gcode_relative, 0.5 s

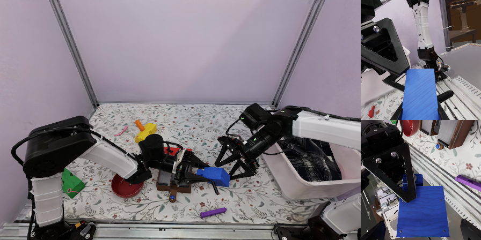R 133 -121 194, -38 76 -52, 6 -55 -84, 93. L 127 -66 181, -31 -95 2, -92 29 -25, 36. Camera -172 9 649, 77 2 -64, 2 -100 -1

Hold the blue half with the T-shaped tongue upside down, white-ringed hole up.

T1 G91 G1 X-8.3 Y16.9 Z-10.6 A0.0 B0.0 C0.0 S94.6
T2 G91 G1 X-0.2 Y-0.1 Z-1.2 A0.3 B0.2 C0.1 S0.0
